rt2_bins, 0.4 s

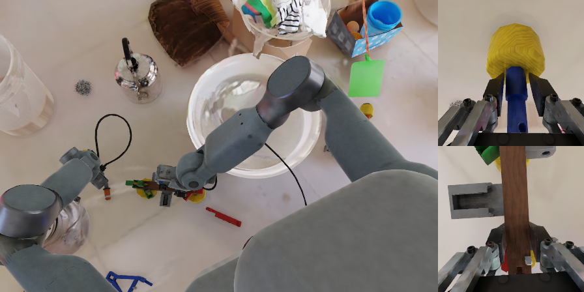R 356 111 107, 13 23 -96, 86 -51 0, 28. L 616 383 73, 47 19 -86, -37 93 1, 31. Camera 110 68 1198, 28 -14 -95, -44 -90 0

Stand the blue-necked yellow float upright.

0 128 128 128 128 128 128 255 128 128 132 129 128 128 255
